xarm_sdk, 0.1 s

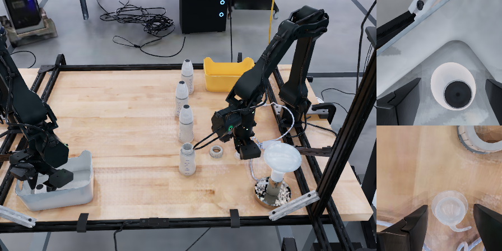R -134 -267 17, 0 -2 -100, 98 22 0, 40. L -284 308 37, -29 18 -94, 49 87 2, 54. Camera -873 -73 813, 74 -3 -68, -3 -100 1
right.set_servo_cartesian([-134.2, -267.5, 16.6, -179.8, 1.2, 102.5])
right.set_gripper_position(428)
left.set_servo_cartesian([-283.9, 308.3, 37.1, 178.9, -19.7, 151.2])
left.set_gripper_position(578)

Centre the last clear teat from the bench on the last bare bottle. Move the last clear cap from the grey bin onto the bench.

right.set_servo_cartesian([-134.0, -267.8, 16.9, -179.8, 1.1, 102.5])
right.set_gripper_position(159)
left.set_gripper_position(148)
